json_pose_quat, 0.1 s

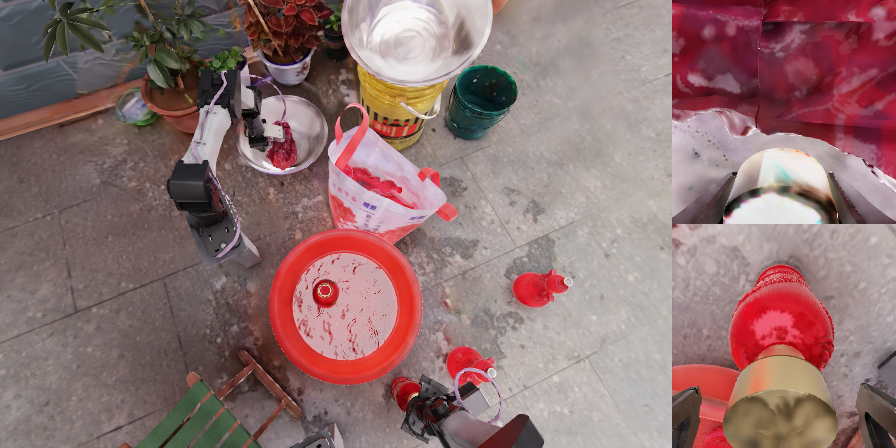R 248 -300 225, 0 1 -100, -81 -58 0, 79. L 202 695 41, 0 0 -100, -36 -93 0, 44. Camera 137 -59 1167, 14 28 -95, 89 -46 0
{"right": {"position": [0.248, -0.300, 0.225], "rotation": [0.003, -0.889, 0.458, 0.004], "gripper": 0.079}, "left": {"position": [0.202, 0.695, 0.041], "rotation": [0.002, 0.983, -0.184, 0.000], "gripper": 0.044}}

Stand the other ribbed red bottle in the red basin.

{"right": {"rotation": [0.001, -0.889, 0.457, 0.004], "gripper": 0.078}, "left": {"position": [0.201, 0.693, 0.041], "rotation": [0.005, 0.983, -0.184, -0.002], "gripper": 0.000}}
